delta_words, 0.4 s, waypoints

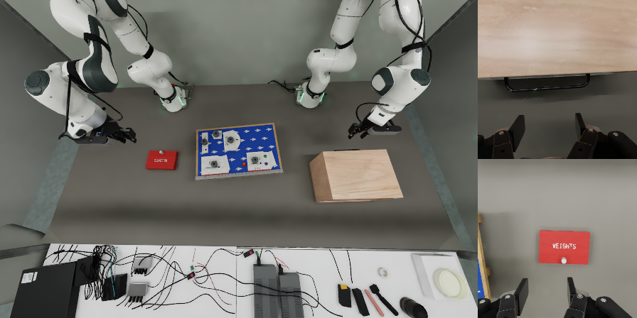R -544 659 333, 1 100 0, -100 1 0, 50. L 595 799 399, -4 99 -16, -100 -4 0, 63. Camera 1054, -4 94 33, 100 4 0

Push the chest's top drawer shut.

R right 0 open 1 L right 3 up 13 away 20 tipaway 1 ccw 1 tipright 2 open 26
